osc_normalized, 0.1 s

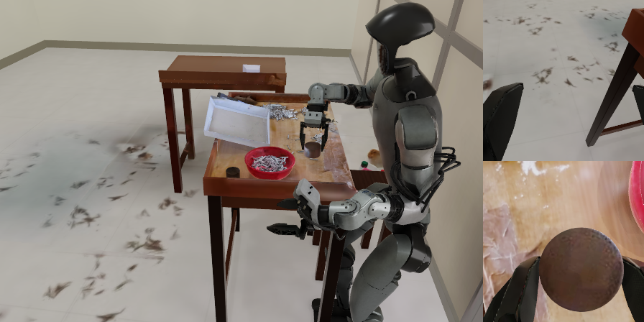R 198 -130 77, 2 47 -88, 98 -16 -7, 53. L 289 222 82, 93 -23 -30, -23 -97 3, 82. Camera 272 914 671, 12 -84 -53, -99 -14 -1

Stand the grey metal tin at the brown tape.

[-0.066, 0.017, -0.076, 0.004, 0.006, -0.006, 0.71, 0.000, 0.000, 0.000, 0.000, 0.000, 0.000, -1.00]
